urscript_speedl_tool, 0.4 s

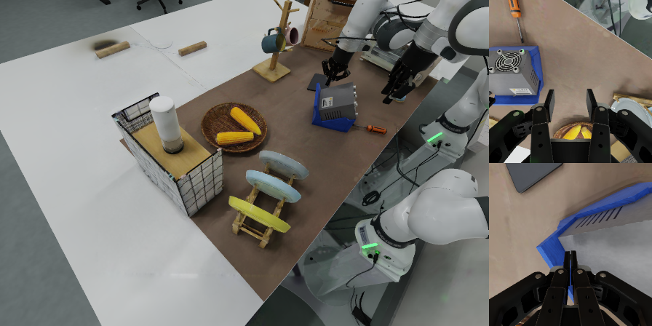R 427 605 853, -4 100 2, 76 4 -65, 4. L 489 436 568, -3 100 2, -26 1 -97, 45. Camera 743, 6 83 55, 100 -8 0

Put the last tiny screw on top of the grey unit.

speedl(in_tool([-0.027, 0.011, -0.009, 0.00, 0.00, -0.01]), a=5) # right
rq_move(254) # right
speedl(in_tool([0.000, 0.000, 0.000, 0.00, 0.00, 0.00]), a=5) # left
rq_move(124) # left
